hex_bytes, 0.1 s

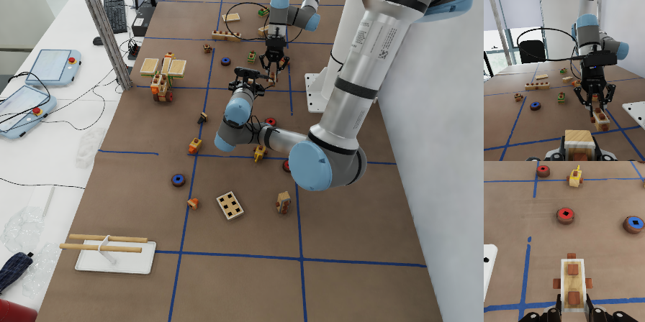R 138 920 1122, -6 87 -48, -100 -1 10, 32. L 29 803 940, 16 38 91, 98 7 -20, 32. Camera 1007, 0 82 58, 100 0 0

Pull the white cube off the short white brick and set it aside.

7B37CE84081A7D97FEFFF800800800800800800FFE
